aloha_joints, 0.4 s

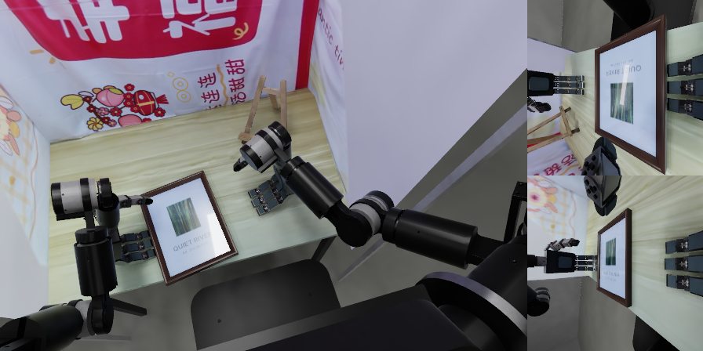R joints 144 -107 -79 -35 148 -94 -73, 465 -21 110, -4 99 -15, 59 14 80, 114, tips -112 -40 144, -161 -173 131, -136 -195 131, -109 -214 123. L joints -102 -76 -98 108 20 -127 85, 429 280 98, 26 -89 -37, -64 12 -76, 114, tips -112 42 144, -160 173 129, -134 193 125, -108 214 121. Camera 11 40 1060, 43 -12 -90, -26 -97 0
[-1.773, -1.326, -1.719, 1.891, 0.341, -2.224, 1.478, 1.00, -0.112, 0.042, 0.144, -0.160, 0.173, 0.129, -0.134, 0.193, 0.125, -0.108, 0.214, 0.121, 2.511, -1.859, -1.386, -0.616, 2.576, -1.633, -1.270, 1.00, -0.112, -0.040, 0.144, -0.161, -0.173, 0.131, -0.136, -0.195, 0.131, -0.109, -0.214, 0.123]

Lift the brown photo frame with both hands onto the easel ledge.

[-1.843, -1.429, -1.630, 1.775, 0.407, -2.179, 1.399, 1.00, -0.111, 0.042, 0.144, -0.160, 0.173, 0.128, -0.134, 0.193, 0.125, -0.108, 0.214, 0.121, 2.518, -1.863, -1.386, -0.600, 2.579, -1.627, -1.263, 1.00, -0.112, -0.040, 0.144, -0.161, -0.173, 0.131, -0.136, -0.195, 0.131, -0.109, -0.214, 0.123]
